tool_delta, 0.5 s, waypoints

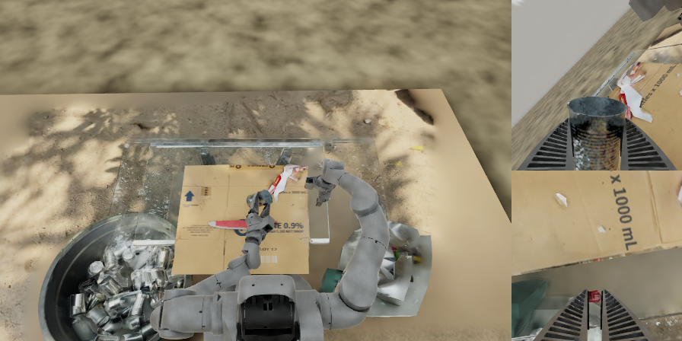R 324 1376 684, 0 100 0, 23 0 97, 17. L 30 1266 648, 18 24 95, 68 67 -30, 70. Camera 1377, 0 84 54, 100 0 0

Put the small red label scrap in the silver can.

R505499445499506490497 L500500500500500500490
